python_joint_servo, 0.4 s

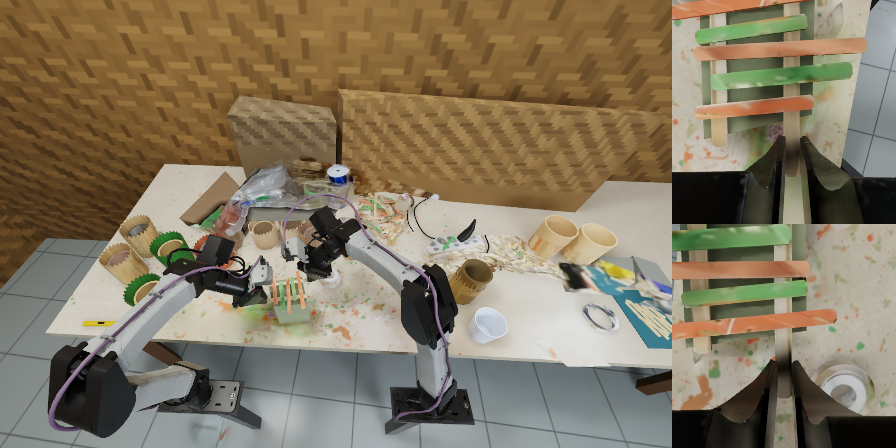R joints 40 113 99 -52 -35 -52, 296 36 155, -11 65 -75, 99 17 0, 10. L joints -14 70 52 -49 44 58, 222 158 157, 12 -74 -66, -99 -16 0, 10. Camera -126 -51 903, 65 1 -76, 3 -100 1
right.servo_j([0.695, 1.979, 1.734, -0.914, -0.608, -0.910])
right.gripper.move(0.010)
left.servo_j([-0.236, 1.224, 0.916, -0.853, 0.763, 1.006])
left.gripper.move(0.010)

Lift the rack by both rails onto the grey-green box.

right.servo_j([0.696, 1.984, 1.724, -0.907, -0.607, -0.911])
right.gripper.move(0.000)
left.servo_j([-0.235, 1.250, 0.916, -0.855, 0.760, 1.009])
left.gripper.move(0.000)
